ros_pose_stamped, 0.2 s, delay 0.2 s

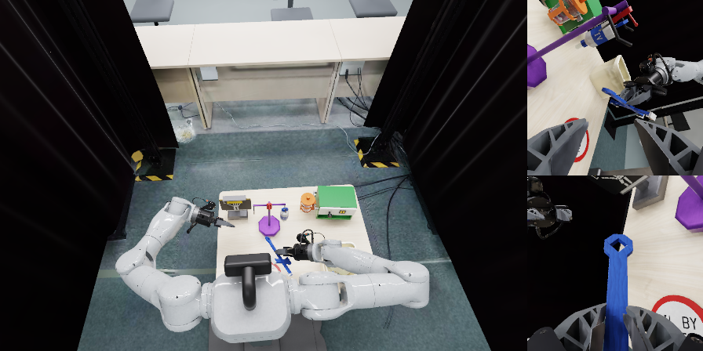R 244 -109 189, 23 83 -51, 18 -55 -82, 20. L 364 95 238, -25 -93 -28, -45 -14 88, 45. Camera -155 -43 1414, 56 -1 -83, -5 -100 -2
right_pose: {position: {x: 0.2439, y: -0.1093, z: 0.1895}, orientation: {x: -0.868, y: -0.022, z: -0.145, w: 0.475}}
right_gripper: {position: 0.0197}
left_pose: {position: {x: 0.3638, y: 0.0952, z: 0.2385}, orientation: {x: 0.754, y: -0.265, z: 0.046, w: 0.600}}
left_gripper: {position: 0.0450}

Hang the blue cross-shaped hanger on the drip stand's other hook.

right_pose: {position: {x: 0.2473, y: -0.0652, z: 0.2466}, orientation: {x: -0.751, y: -0.002, z: -0.059, w: 0.658}}
right_gripper: {position: 0.0000}
left_pose: {position: {x: 0.2988, y: 0.0401, z: 0.2525}, orientation: {x: 0.696, y: -0.081, z: 0.004, w: 0.714}}
left_gripper: {position: 0.0458}
